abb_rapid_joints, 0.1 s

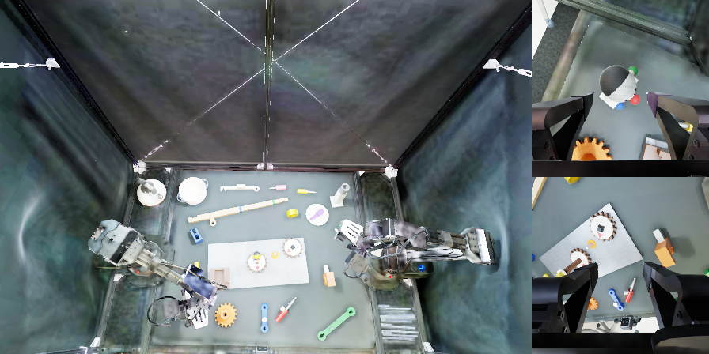R joints -5 -43 29 -1 82 -66, 20 -261 269, 6 35 -93, -47 -82 -34, 46. L joints -25 4 25 -21 84 139, -183 263 101, -16 48 -86, 94 35 2, 61. Camera -232 12 1256, 45 -1 -90, 1 -100 2
T_ROB_R: MoveAbsJ [-5.3,-43.0,28.9,-1.0,82.3,-66.3], vmax, fine, tool0;
T_ROB_R: g_MoveTo 45.8;
T_ROB_L: MoveAbsJ [-25.3,3.8,25.0,-21.4,84.1,139.4], vmax, fine, tool0;
T_ROB_L: g_MoveTo 60.8;

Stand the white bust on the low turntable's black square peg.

T_ROB_R: g_MoveTo 46.5;
T_ROB_L: MoveAbsJ [-26.7,3.1,29.4,-22.6,81.1,140.4], vmax, fine, tool0;
